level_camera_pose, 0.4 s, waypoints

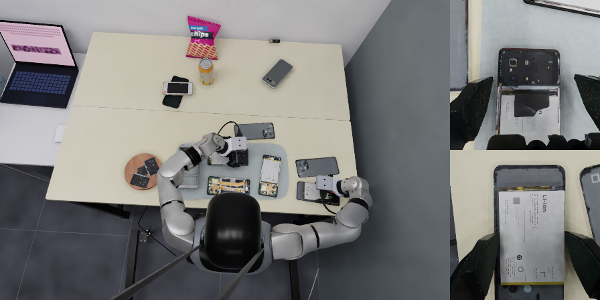R 363 989 197, -48 88 4, 13 3 99, 63. L 63 974 335, 58 81 0, 4 -3 -100, 81. Camera 1009, 1 94 34, 100 -1 0
R591747299452588504513503599063 L516744334558581500504497400081

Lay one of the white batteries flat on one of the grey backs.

R592747299453588505515503599051 L519743335558581498499499400082
